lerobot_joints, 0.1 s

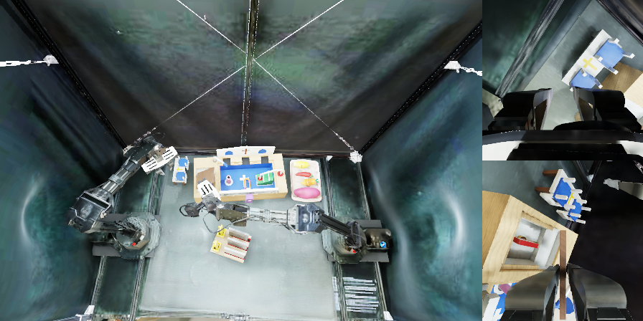R joints -5 44 -43 -46 63 -28, 195 162 175, 69 39 -61, 48 40 78, 6. L joints 66 -10 25 0 74 -62, 262 345 149, 0 -1 -100, 60 -80 1, 26. Camera -198 29 1249, 43 -2 -90, 2 -100 3
{"right_j1.pos": -5.2, "right_j2.pos": 43.9, "right_j3.pos": -43.5, "right_j4.pos": -46.5, "right_j5.pos": 62.9, "right_j6.pos": -27.8, "right_grip.pos": 9, "left_j1.pos": 66.2, "left_j2.pos": -10.0, "left_j3.pos": 25.4, "left_j4.pos": -0.2, "left_j5.pos": 73.5, "left_j6.pos": -61.6, "left_grip.pos": 40}

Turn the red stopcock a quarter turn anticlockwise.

{"right_j1.pos": -5.8, "right_j2.pos": 44.1, "right_j3.pos": -42.5, "right_j4.pos": -47.1, "right_j5.pos": 61.8, "right_j6.pos": -26.8, "right_grip.pos": 0, "left_j1.pos": 66.2, "left_j2.pos": -10.0, "left_j3.pos": 25.5, "left_j4.pos": -0.2, "left_j5.pos": 73.5, "left_j6.pos": -61.5, "left_grip.pos": 39}
